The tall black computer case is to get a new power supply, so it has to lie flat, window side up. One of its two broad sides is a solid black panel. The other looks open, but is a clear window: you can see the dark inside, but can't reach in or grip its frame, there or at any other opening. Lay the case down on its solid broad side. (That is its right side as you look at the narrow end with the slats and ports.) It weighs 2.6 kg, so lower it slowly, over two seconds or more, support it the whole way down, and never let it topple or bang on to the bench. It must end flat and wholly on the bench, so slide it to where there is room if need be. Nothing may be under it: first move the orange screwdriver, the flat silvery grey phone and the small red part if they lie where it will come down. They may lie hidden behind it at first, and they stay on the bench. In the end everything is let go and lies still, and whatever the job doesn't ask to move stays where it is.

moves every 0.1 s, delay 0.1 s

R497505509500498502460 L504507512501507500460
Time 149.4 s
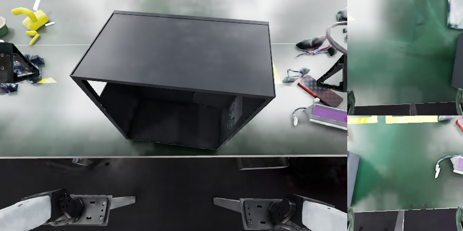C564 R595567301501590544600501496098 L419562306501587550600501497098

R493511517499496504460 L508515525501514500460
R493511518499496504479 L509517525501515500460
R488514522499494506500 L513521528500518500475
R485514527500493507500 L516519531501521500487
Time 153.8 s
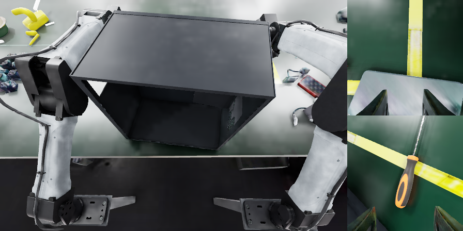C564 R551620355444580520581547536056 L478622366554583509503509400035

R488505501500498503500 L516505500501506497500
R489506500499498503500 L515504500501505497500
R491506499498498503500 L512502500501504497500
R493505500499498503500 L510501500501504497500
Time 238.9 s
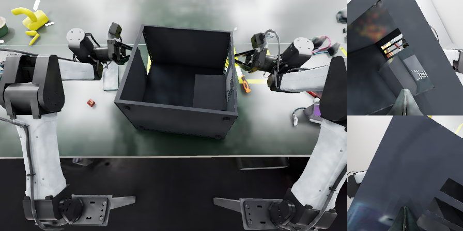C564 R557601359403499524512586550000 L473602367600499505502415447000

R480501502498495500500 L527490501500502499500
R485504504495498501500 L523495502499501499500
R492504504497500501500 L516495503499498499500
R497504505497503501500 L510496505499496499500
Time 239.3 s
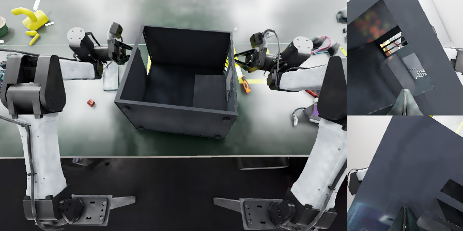C564 R557601359402499522510586549000 L473602368600499504501414450000

R502505505497504501500 L506496505500495499500
R505505505497505501500 L502497506501494499500
R508505505496506501500 L500497507501494499500
R510505505496507501500 L497497507501493499500
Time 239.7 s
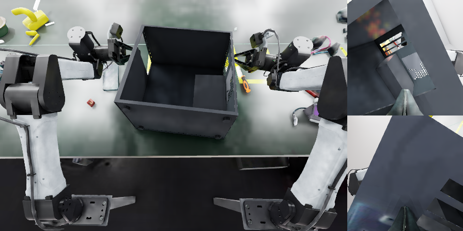C564 R557601359402499522510587548000 L473602368600499504501412452000

R513505505497508501500 L494497508501493499500
R516505505498508501500 L492496508501493499500
R518504505498508501500 L489493509502493499500
R519503504498507501500 L488493510502492499500
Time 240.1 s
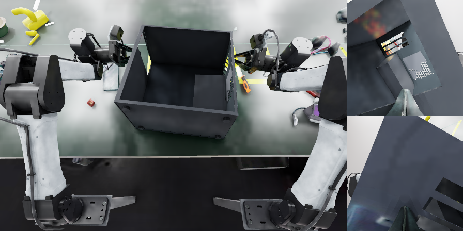C564 R557602360403499524511588546000 L473604367600499505502411454000

R517503503498506501500 L488493510502492499500
R516503502498506501500 L489492510502493499500
R516504502498505500500 L490491510502493499500
R516504503498505500500 L491491510502493499500
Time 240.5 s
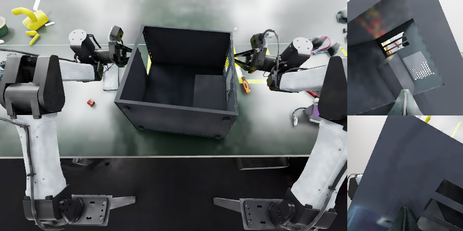C564 R558602360403499525511588545000 L473604367600499505502411455000

R516502503500505500500 L491491510502493499500
R515500502502505500500 L490491510502493499500
R514500502501505500500 L492492508502494500500
R511501502498504501500 L492492506502496500500
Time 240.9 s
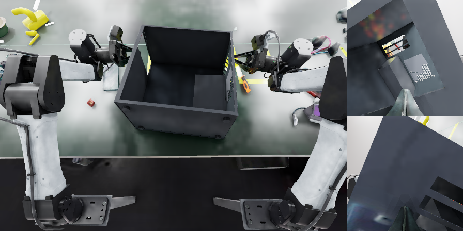C564 R559603360404499526512588546000 L473604368600499507502411455000

R506500501 L494491504504497500500
L496492502504499500500
L499494500
L500497499
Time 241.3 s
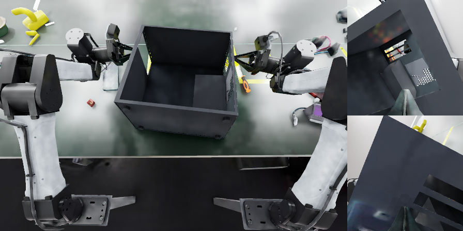C564 R561603361405499530513589544000 L471603370599498512504411454000

L500498499
hold
hold
hold
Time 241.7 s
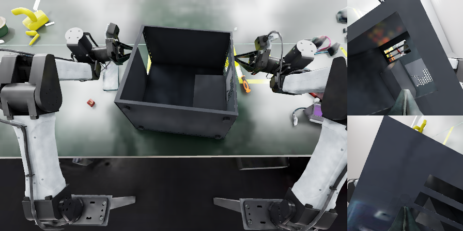C564 R561603361405499530513589544000 L471602370599498512504412453000

R512495495501504499500 L488494496501497500500
R524491490503508499500 L476489493503493500500
R532476484505512498540 L469477488503490500540
R533464481506513498540 L468468486502488500540
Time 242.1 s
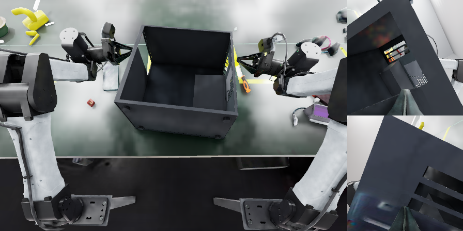C564 R566602358406499535514590541010 L467599368599498515506412453010

R527455478506513498540 L474462484502488500540
R523453477505512499531 L478459483502488500531
R522456477503512499520 L479461483501489500520
R522458478501512500505 L478463484500489500506
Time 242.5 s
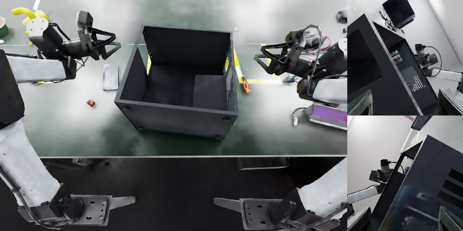C564 R575587350412499548522588543067 L457584362596498527512413452067

R514473487501508500500 L485480491500492500500
R507488495501504500500 L492496498500495500500
R502504501 L498510502498497499500
R501508502497501501500 L500516503496498499500
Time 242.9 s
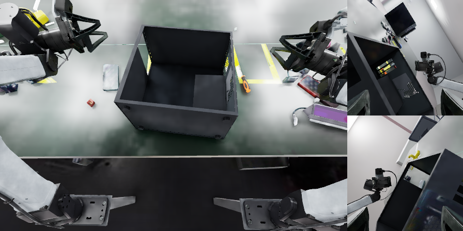C564 R580576345416498555526586544070 L452573358594497533516415449069

R501507502 L500515504496499499500
R501506502 L500513504496499499500
R501505502 L500513504496499499500
R501504502 L500513503496499499500
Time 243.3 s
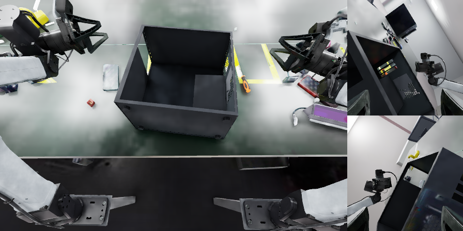C564 R580577345417498555526587542070 L452574358594497535516415450069

R500504501 L500511503497500499500
R500503501 L500509503
R500503501 L500507502
R500503501 L501502500
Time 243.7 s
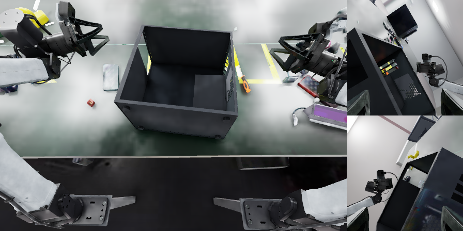C564 R580577345417498555526587542070 L452577359593497535516414452069

R500503501
R500502501
R500502501
hold
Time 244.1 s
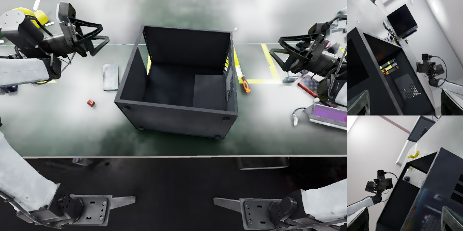C564 R580578345417498555526587542070 L452577359593497535515413453069

hold
hold
hold
hold
